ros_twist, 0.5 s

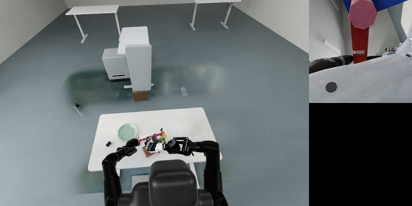R 429 91 255, 78 62 9, -14 30 -94, 18, tips -26 118 185, -32 163 205, -38 125 157, -59 130 148, -79 136 140. L 463 50 65, -27 -67 -69, 94 -34 -4, 70, tips 9 99 196, 8 200 199, 23 127 151, 45 133 146, 66 138 140. Camera -45 34 1238, 65 -2 -76, -5 -100 -2

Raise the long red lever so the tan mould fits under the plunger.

right_twist: {linear: {x: 0.000, y: 0.000, z: 0.000}, angular: {x: 0.00, y: 0.00, z: 0.00}}
right_gripper: {position: 0.000}
right_thumb: {thumb_x: 0.000, thumb_y: 0.000, thumb_z: 0.000}
right_index: {index_x: 0.000, index_y: 0.000, index_z: 0.000}
right_middle: {middle_x: 0.000, middle_y: 0.000, middle_z: 0.000}
right_ring: {ring_x: 0.000, ring_y: 0.000, ring_z: 0.000}
right_little: {little_x: 0.000, little_y: 0.000, little_z: 0.000}
left_twist: {linear: {x: 0.062, y: 0.082, z: 0.030}, angular: {x: 0.12, y: -0.10, z: 0.12}}
left_gripper: {position: 0.075}
left_thumb: {thumb_x: 0.000, thumb_y: 0.000, thumb_z: 0.000}
left_index: {index_x: 0.000, index_y: 0.000, index_z: 0.000}
left_middle: {middle_x: 0.000, middle_y: 0.000, middle_z: 0.000}
left_ring: {ring_x: 0.000, ring_y: 0.000, ring_z: 0.000}
left_little: {little_x: 0.000, little_y: 0.000, little_z: 0.000}
